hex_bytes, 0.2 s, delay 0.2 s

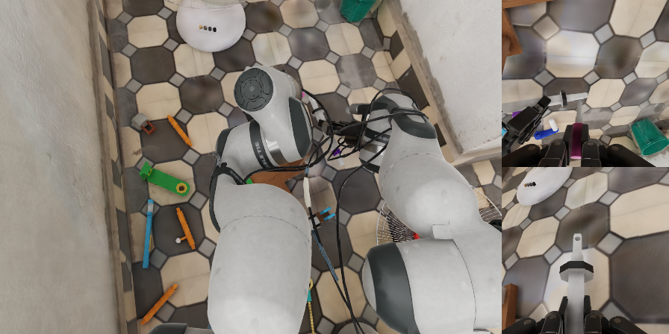R 307 895 430, -49 67 56, 87 40 27, 19. L 178 724 420, 39 81 44, -40 -28 87, 13. Camera 1003, 8 95 30, 100 -8 0

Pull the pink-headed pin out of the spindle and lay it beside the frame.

8487297BD7EB81AA12FFB8E980068581080B975FFE
